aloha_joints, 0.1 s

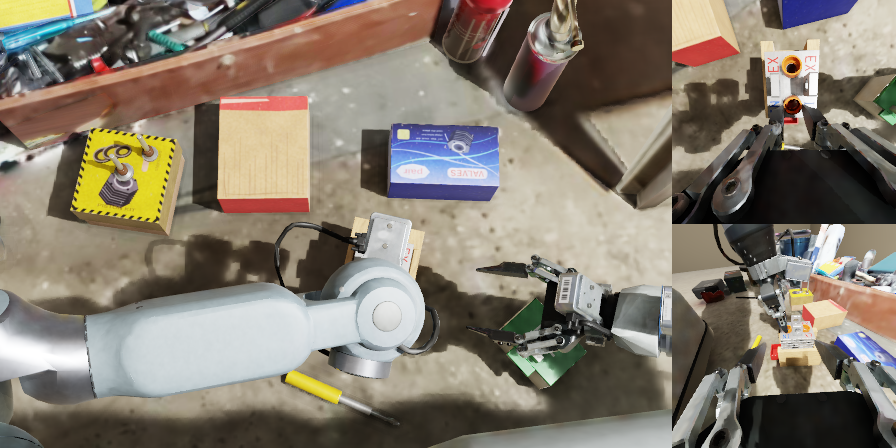R joints -37 20 -63 98 34 31 -11, 256 -121 198, 31 85 -42, 94 -34 0, 69. L joints 21 -62 64 -107 -110 20 -72, 291 -6 133, 22 -8 -97, -34 -94 1, 25. Camera 110 67 1177, 26 -3 -97, -13 -99 0
[0.375, -1.074, 1.112, -1.860, -1.924, 0.352, -1.260, 0.25, -0.641, 0.345, -1.092, 1.714, 0.592, 0.542, -0.190, 0.69]

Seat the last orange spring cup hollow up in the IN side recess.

[0.376, -1.080, 1.114, -1.857, -1.925, 0.352, -1.269, 0.38, -0.657, 0.349, -1.089, 1.710, 0.602, 0.550, -0.128, 0.94]
